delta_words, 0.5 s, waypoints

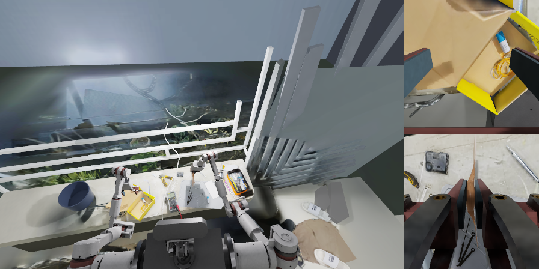R -64 1194 746, -26 93 24, 96 25 10, 9. L -500 1196 566, -1 100 1, 100 1 8, 78. Camera 1315, 0 72 69, 100 0 0

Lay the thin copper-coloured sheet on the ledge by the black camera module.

R left 70 down 27 away 43 tipnear 1 cw 4 tipleft 3 close 5 L right 0
